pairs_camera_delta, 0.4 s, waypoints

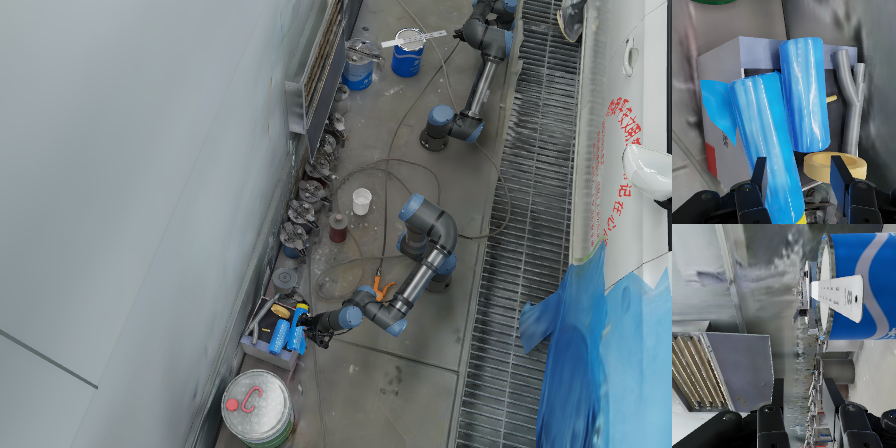R 626 -989 3022, -96 23 -16, -4 46 89, 28. L -126 400 2243, -60 26 76, -73 -56 -39, 46. Camera 2482, 2 -45 -89

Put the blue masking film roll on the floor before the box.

R: position x=+0 y=+0 z=+0 grip=+1 | L: position x=+29 y=+8 z=+14 rotation rx=+6.4 ry=-4.0 rz=-9.1 grip=-1
